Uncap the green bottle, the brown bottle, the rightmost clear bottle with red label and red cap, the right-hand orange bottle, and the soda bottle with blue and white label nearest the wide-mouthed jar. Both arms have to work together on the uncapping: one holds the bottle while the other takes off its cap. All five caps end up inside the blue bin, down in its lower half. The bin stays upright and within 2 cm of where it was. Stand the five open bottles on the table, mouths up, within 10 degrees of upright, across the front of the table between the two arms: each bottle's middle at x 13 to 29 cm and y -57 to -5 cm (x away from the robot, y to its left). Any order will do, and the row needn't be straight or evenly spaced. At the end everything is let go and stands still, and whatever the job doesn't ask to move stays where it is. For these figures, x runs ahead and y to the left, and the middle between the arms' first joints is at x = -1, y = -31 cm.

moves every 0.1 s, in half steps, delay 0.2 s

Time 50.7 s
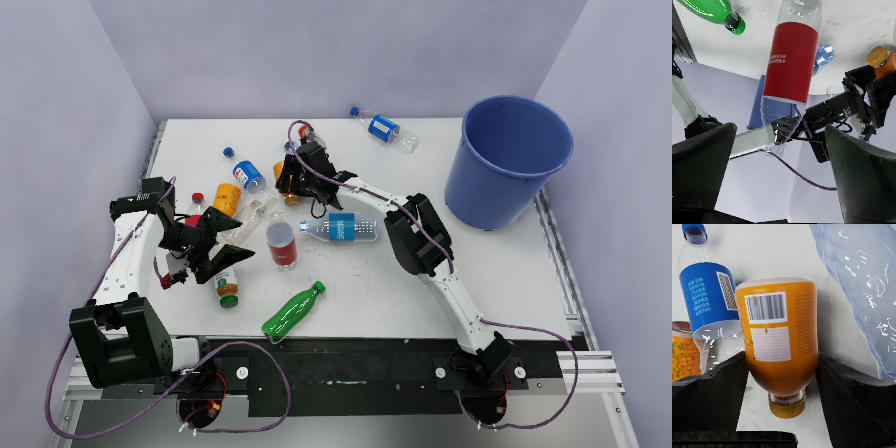C560 R464727420447556563582552523062 L449691356562577513459518589085

R508506499
R506506497
R506492497 L497490505515508506500
R506478497 L491482509532516510500
R510448497498502498490 L487466520562534521500
R514418496496502501490 L482448531591548529500
R527388494493504505490 L482434543615560540500
R539356492490508512490 L481424553628566546500
R551330487487510522490 L489418562635572551500
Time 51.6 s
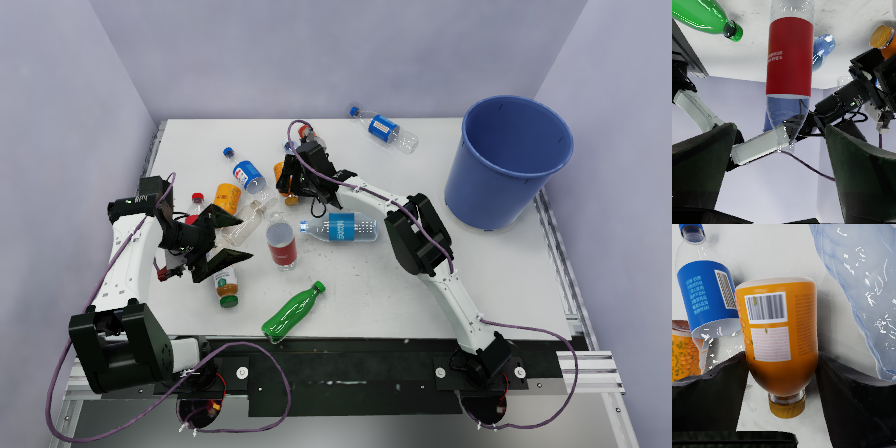C560 R465727419448559561583551522062 L449689357559577522474492596085

R551306487489514534490 L494416568638576557500
R551298474488516542490 L506416570638580559500
R551312460482516545490 L516412570640582561500
R553334446476514546490 L532408568644584560500
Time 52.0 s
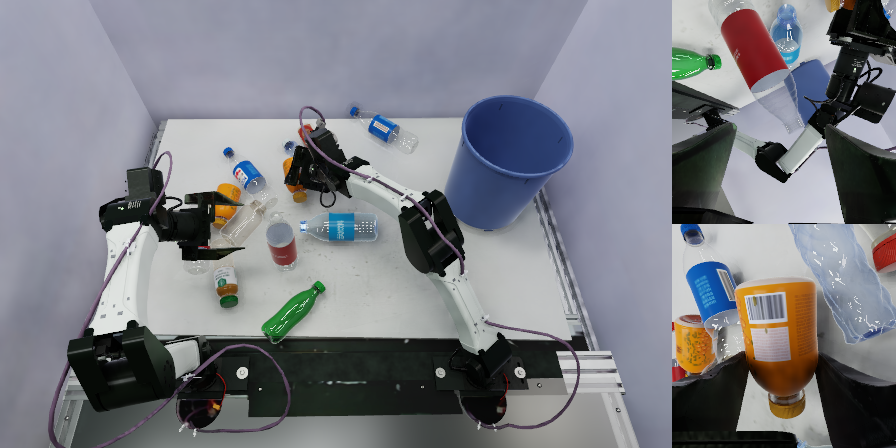C560 R473713417448563558581557512062 L448682362555571544510442581085

R554352438472514544490 L540402567646584558500
R561362431468514545490 L555398563649586551500
R564360426468514547490 L567396557649586549500
R567354420469514549490 L582398547650588543500
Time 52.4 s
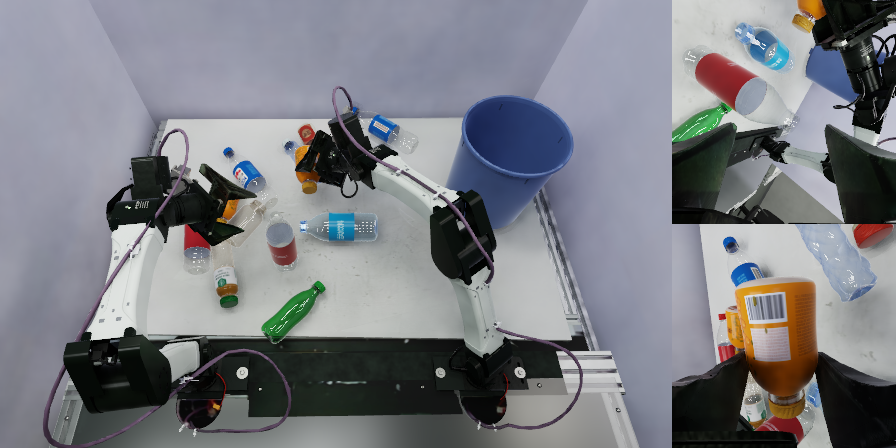C560 R482699409442562553572570496062 L453676369560557556550419530085

R569352417469514549490 L593402539649588539500
R568352413471514549490 L601408528648586533500
R568358409471514549490 L608418519646584530500
R569370403469512549490 L609426511647580525500
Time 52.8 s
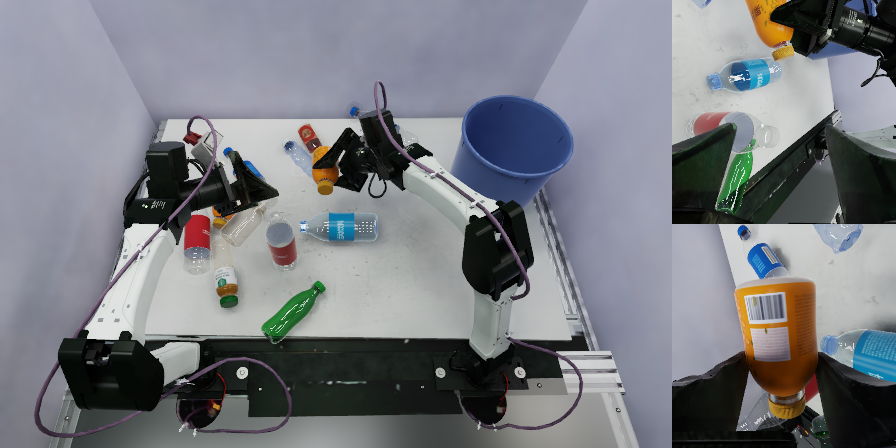C560 R494685399435559548557579478062 L466668373576535555561432460085

R569376403468512547490 L610428504651576523500
R571380401468512547490 L609430498654570516500
R570382399468512547490 L608430495659566511500
R569386391468512547490 L608436491660560505500
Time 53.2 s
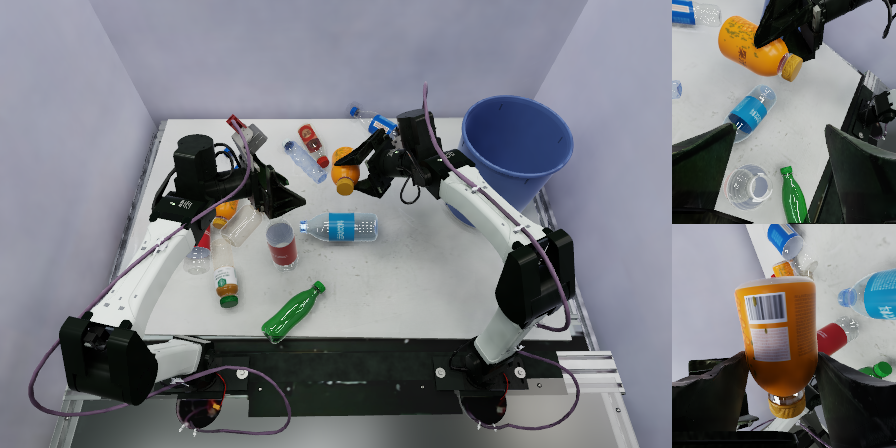C560 R505672387428553545539584462062 L482663372591518536540476412085

R569388387469512549490 L607440489662556501500
R559400390472510546490 L595446488651546494500
R552410396474508544490 L585450488640538490500
R534430414479504535490 L561454489617526487500
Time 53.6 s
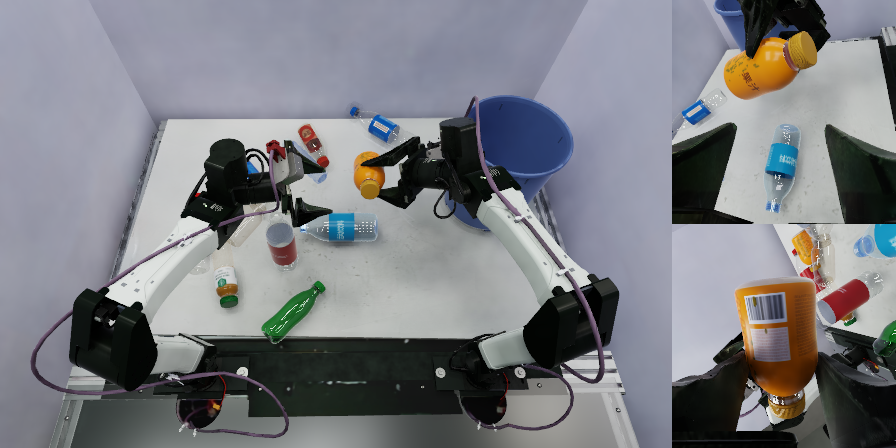C560 R517659373422545545518583448062 L499661370599506514510535407085

R525446432482502529490 L545454489597518486500
R512464456487500520490 L525456492569512486500
R506476471490498514490 L512458496549506489500
R503480481495498509490 L506464497533504491500
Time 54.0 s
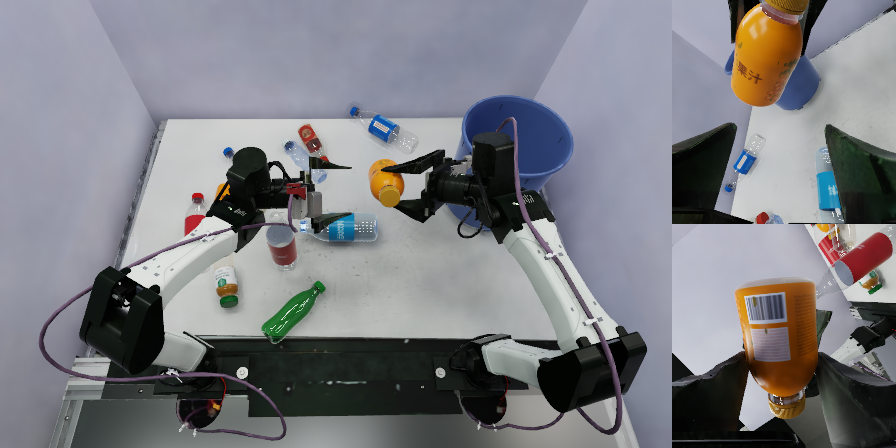C560 R521651364418537544505581441062 L507660369600501503501569428085

R502482484497498507490 L504470497525502492500
R502482486499498506490 L503472495519502493500
R502480486501498506490 L503472495517502491500
R502480486501498506490 L503474495517502491500
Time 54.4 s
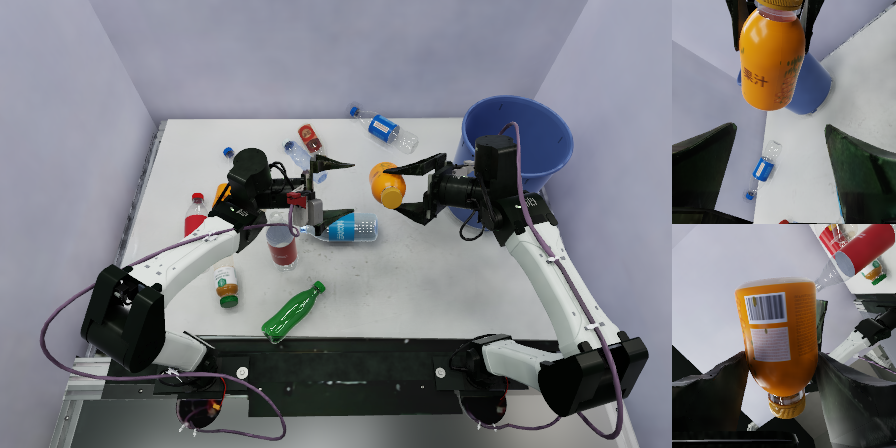C560 R521651363418537543504579439062 L507659369600500502502575433085

R502480488501498506490 L503474495515502492500
R502480488501498506490 L503476495515502494500
R502480488501500506490 L503476495513502494500
R504480487501500506490 L503478495513502494500
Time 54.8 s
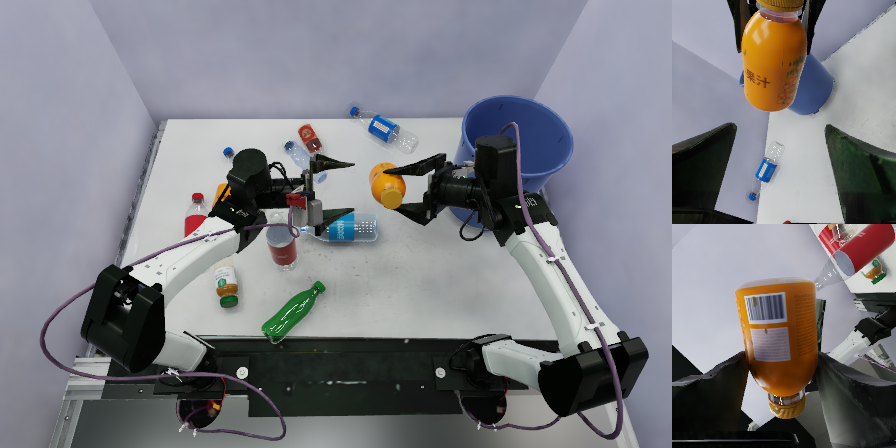C560 R521651363418537542504579439062 L507659369600499502502575434085

R502480488 L503478495513502494500
R502480488 L503478495513502494500
R502480488 L503476495513502494500
R504480487 L503478495513502494500
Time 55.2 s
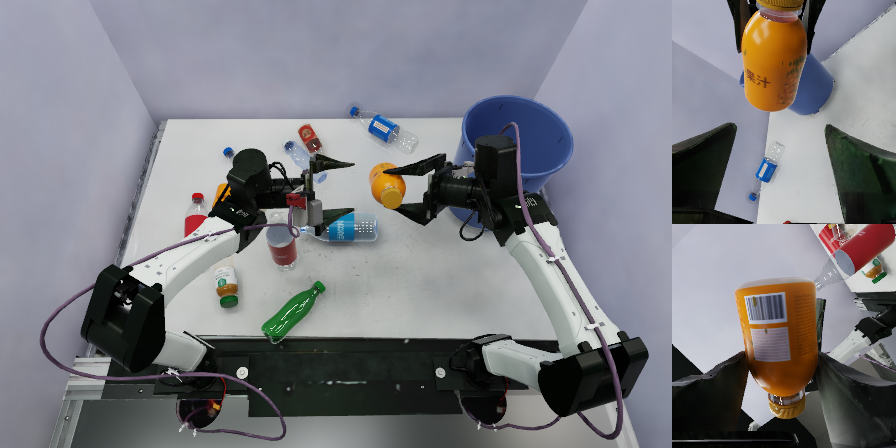C560 R521651363417537542504579438062 L507659369600499502502575434085

R504482487 L503478495513502494500
R502482488 L503480495511502494500
R502482488 L503482495511502494500
R502482488 L503482495509502495500
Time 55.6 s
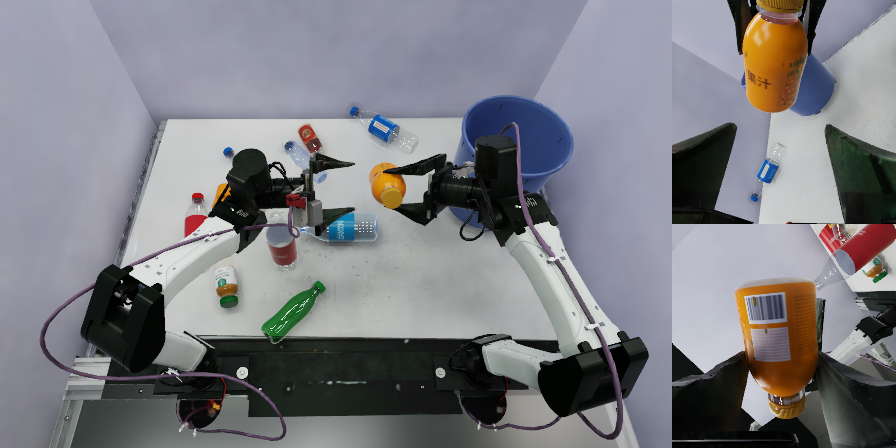C560 R521651363417537542503578438062 L508658369600498502502576435085

R502482488505498503490 L501484496510502497500
R502482488505498503490 L501484496510502497500
R502482488505498503490 L502486498510502497500
R502482488505498503490 L502486498508502497500
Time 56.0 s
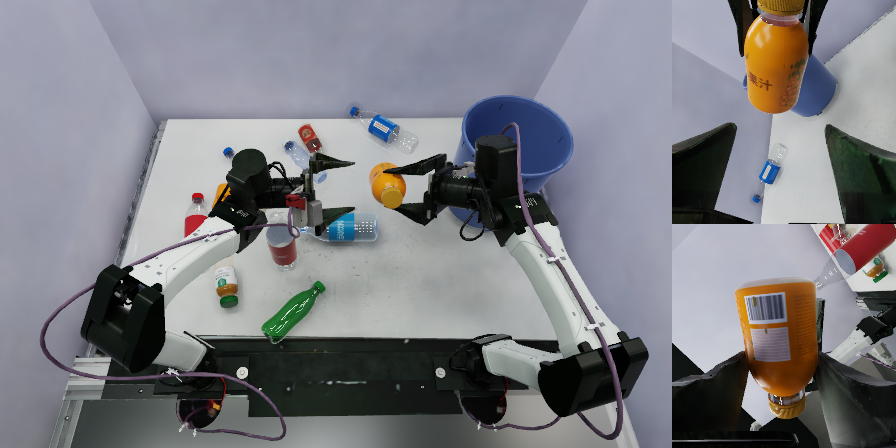C560 R521651363417537542503578438062 L508658369600498501503577436085

R502482488505498503490 L502486498508502497500
R502484488 L502486498508500497500
R503488492 L502486498508500497500
R501494496 L502486498508500497500
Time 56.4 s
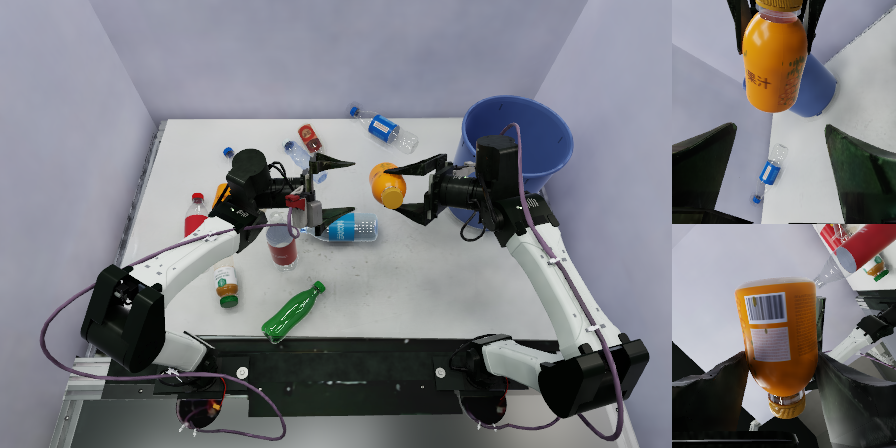C560 R522650362417536542503579439062 L508658369600498501502577436085

L502486498508500497500
L502486498508500497500
L502486500508500497500
L500486500508500497500
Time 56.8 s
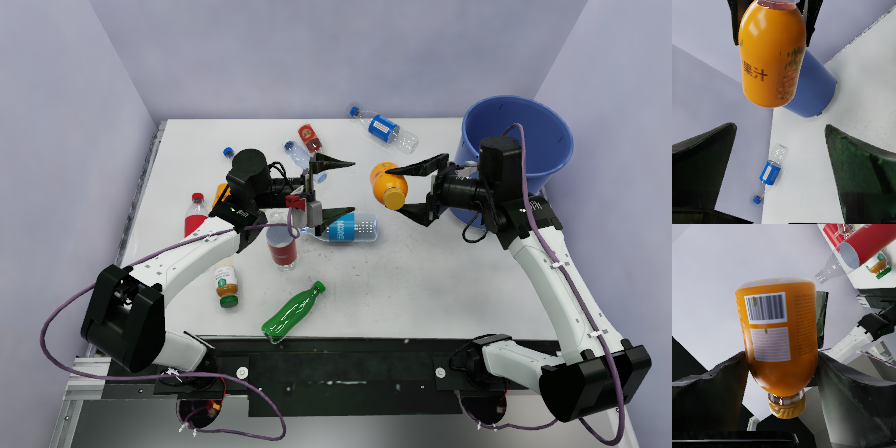C560 R522649361416535542503580440062 L508658369600498501502577436085

L500486500506500497500
L500488500
L500488500
L527480502514500496500
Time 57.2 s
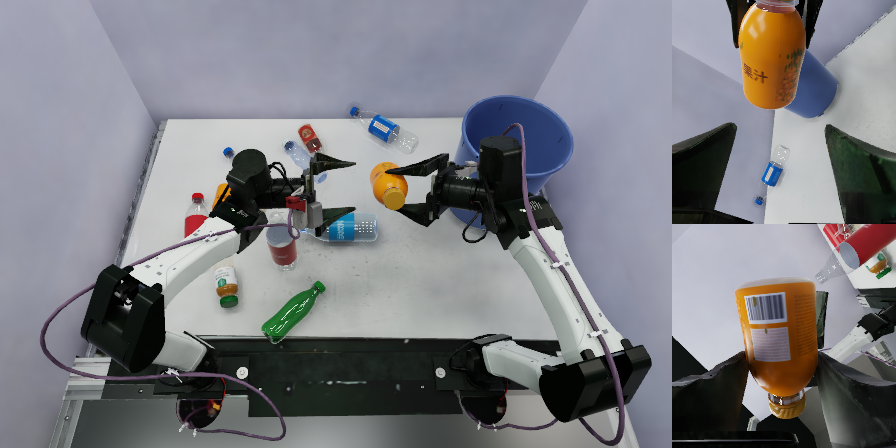C560 R522649361417535542503580440062 L508657369600498501502578437085

L549472505521502495500
L553470506521502495500
L553466515520498495500
L541466518515494494500
L539466517511494494500
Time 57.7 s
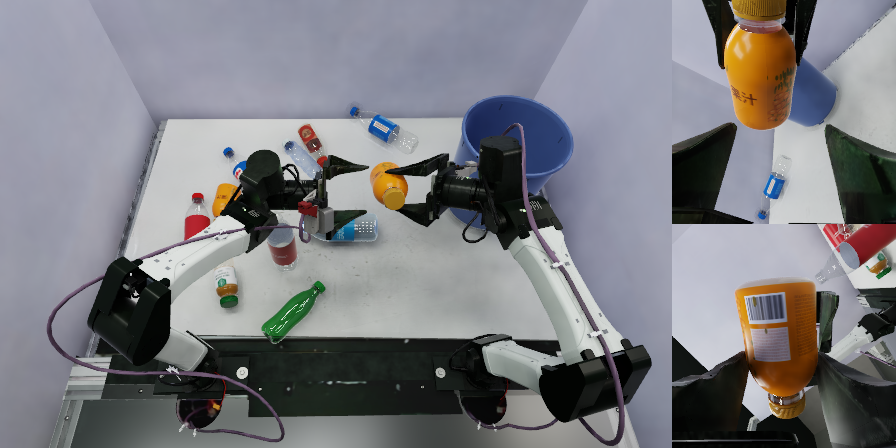C560 R522649361417535542503580440062 L515658367600498496499581442085

L535472515507494495500
L529474516505494495500
L523476517505492495500
L522476513504494497500
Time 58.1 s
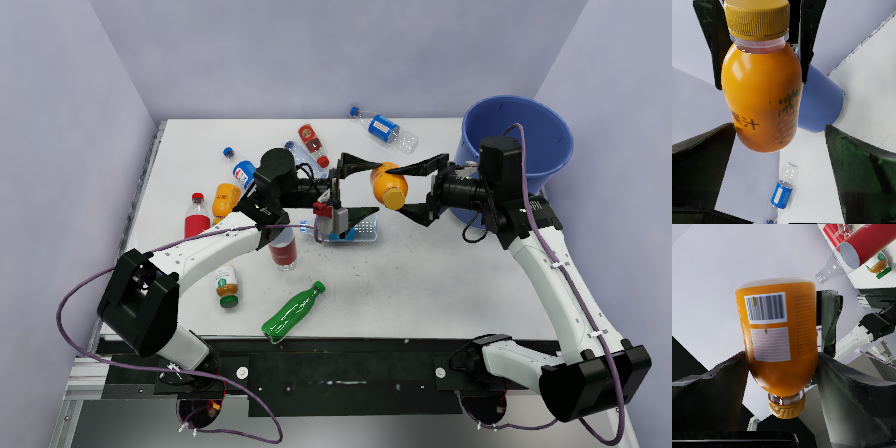C560 R522649361417535542503580440062 L521656368600497496500583444085

L522476513504494497500
L522476513504496497500
L518480514504496497500
L512484514
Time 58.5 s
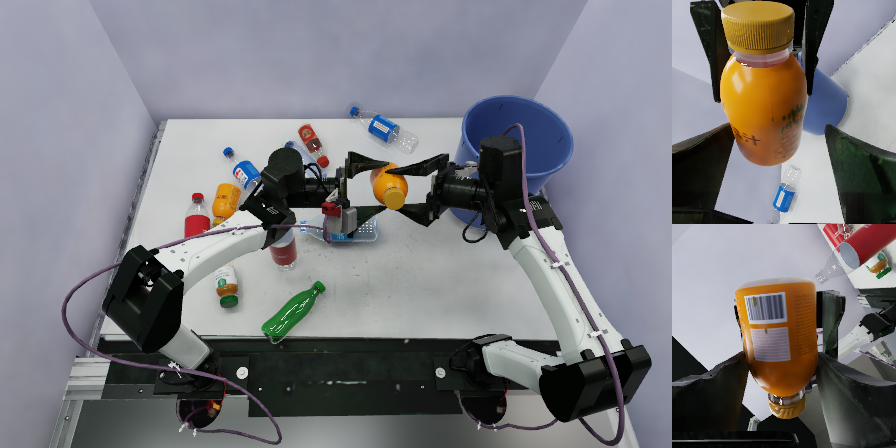C560 R522649361417535542503580440062 L524655368600497497501584445085

L506486513
L504482512
L503482510
L503482510
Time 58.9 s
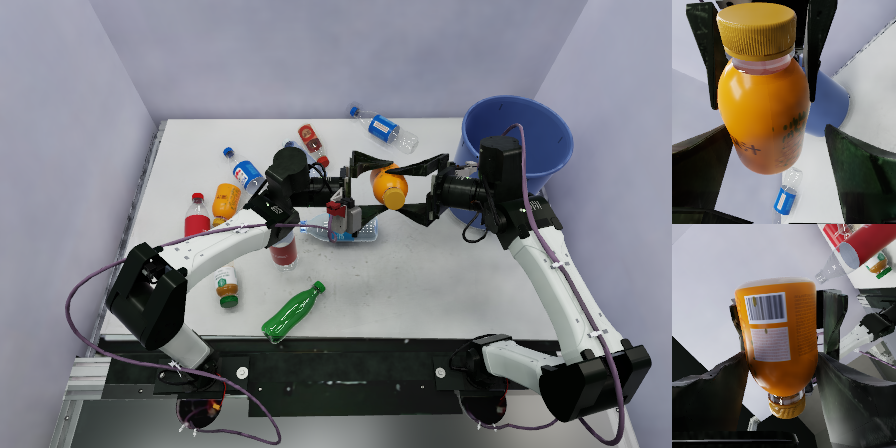C560 R522649361417535542503579439062 L525656368600497497501584445085

L503482510
L501482510
L501480510
L501484510
L501488508
L501490508
L501490508
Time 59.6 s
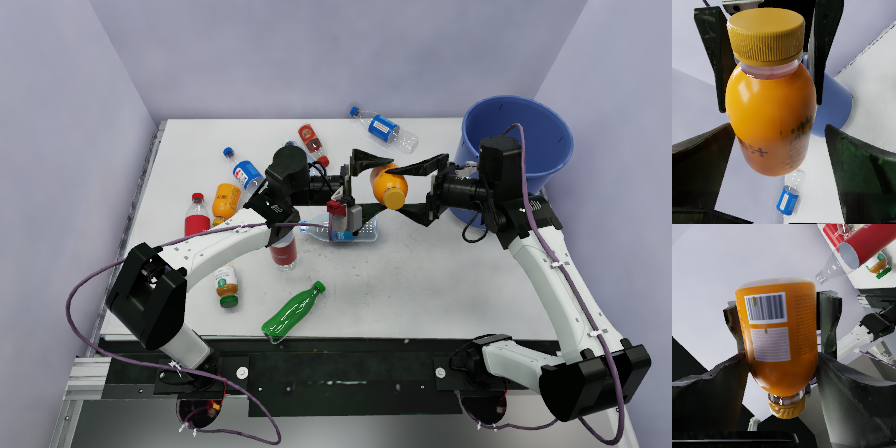C560 R522649361417535542503579439062 L526654368600496497502584446085

L501490508
L501490508
L501490508
L501492506
L501498504
hold
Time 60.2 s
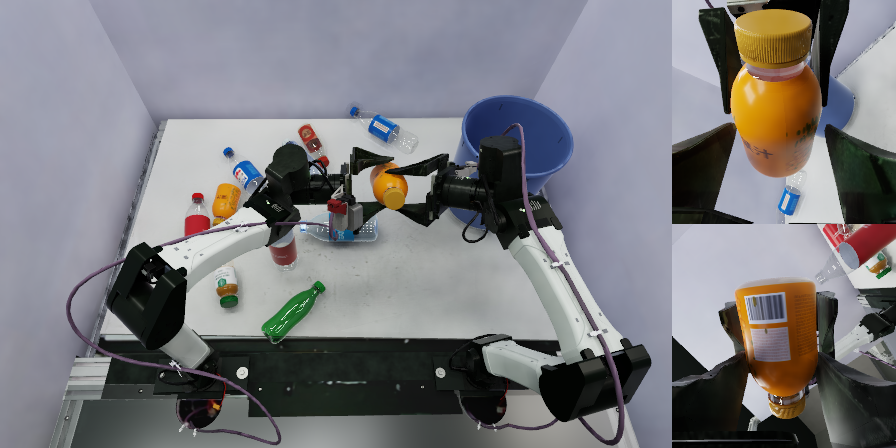C560 R522649361417535542503579439062 L526653369600496498503584447085

hold
hold
L500502500500500500460
L500500500500500500460
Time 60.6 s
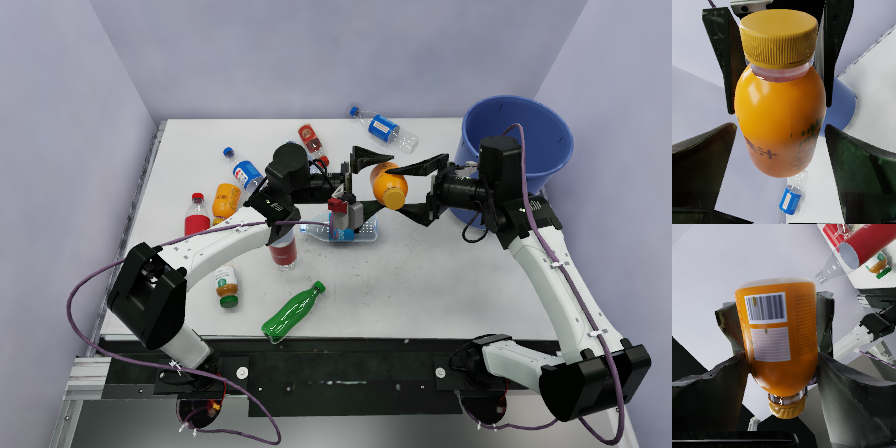C560 R522649361417535542503579439062 L526653369600496498503584446085

L500500500500500500460
L498496502502500498460
L498496502502500498460
L498496500502500498460
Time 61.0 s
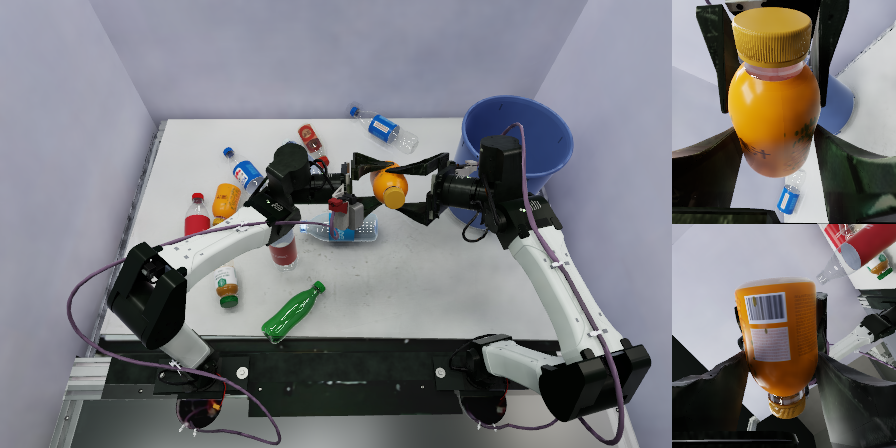C560 R522649362417535543502580440062 L526654369600496498502584446063

L498496500
L498496502
L498496502
L498496502
L498496500
L498496500
L498496500
L498496500
L498496500
L500496500
L500496500
L500496500
L500496500
L500496500
L500494498
L498494500
L500494498
L500494498
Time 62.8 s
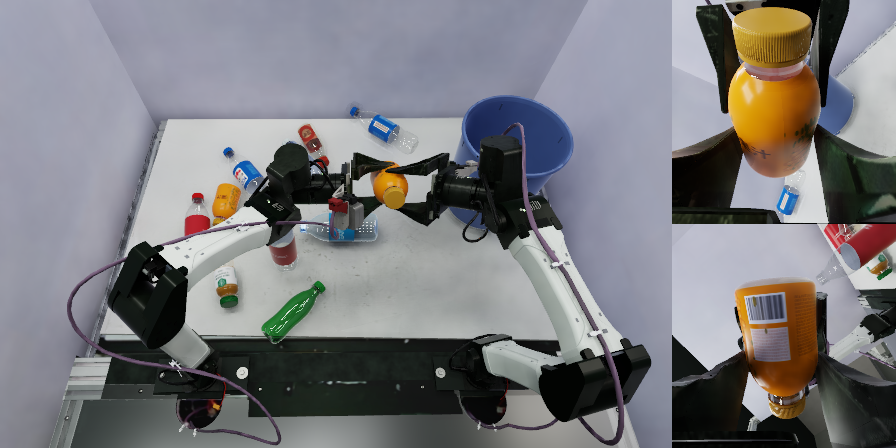C560 R522649362417535543502580440062 L526654369600496498502584446063

L500494498
L498494500
L498494500
R500500500498500500525 L500494498
R500500500498500500525 L500494498
R500500500500500500523 L500494498
R498494502
R499490506507500503500
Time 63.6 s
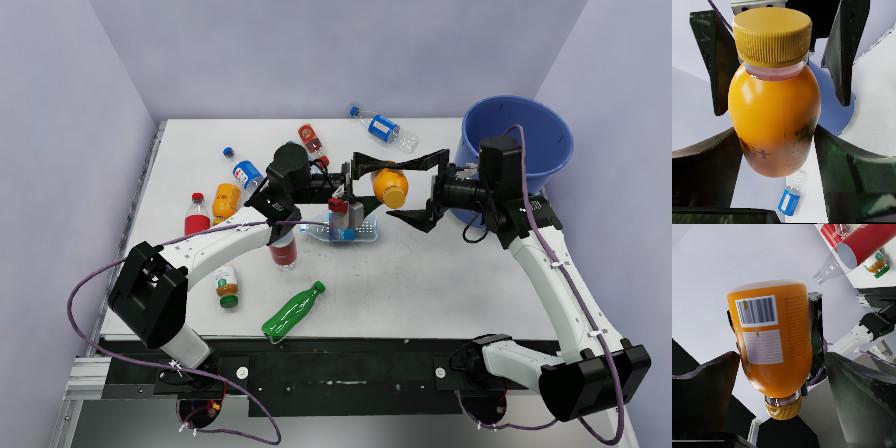C560 R522650361417537542503578437086 L526653369600495498503584447063

R499488506508500503500
R499488506508500503500
R497488505508500503500
R497488505508500503500
R520484501508500501500
R546480497508500501500
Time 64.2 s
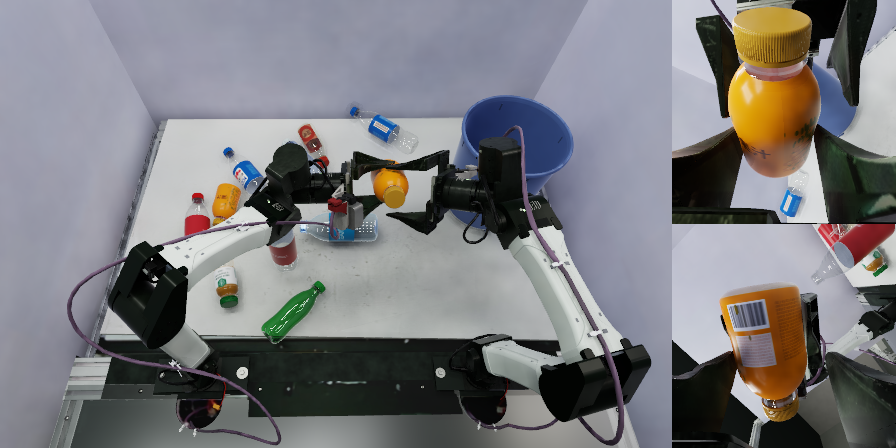C560 R522650361417537541503577436086 L526653369600495498503585447063

R584472492508502499500 L506512511494492503490
R609460484510504497500 L513520522490484501490
R613454484506518487500 L541540545482466501490
R605458487499528480500 L570558563472452500490
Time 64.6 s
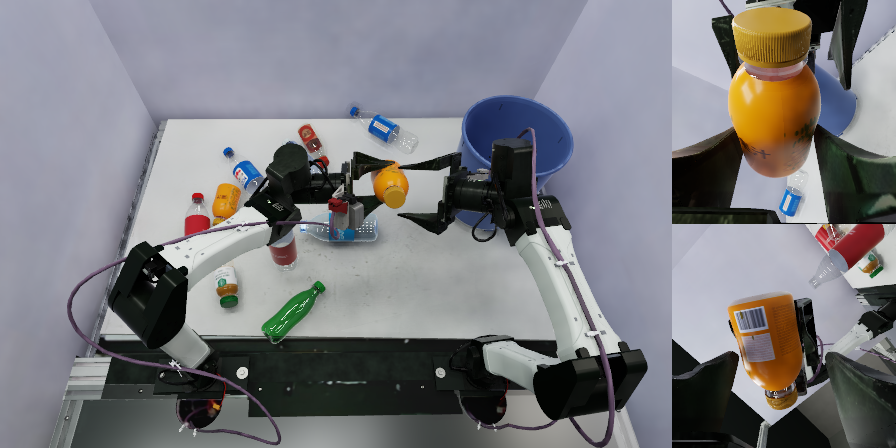C560 R533651362420540545499574432086 L526653370600495500504584447063

R592480493486540472500 L591568572469442498490
R589498499477548467500 L594556577475434495490
R582508506475550463500 L577530574484434490490
R581514513475550463500 L562510568494436487490
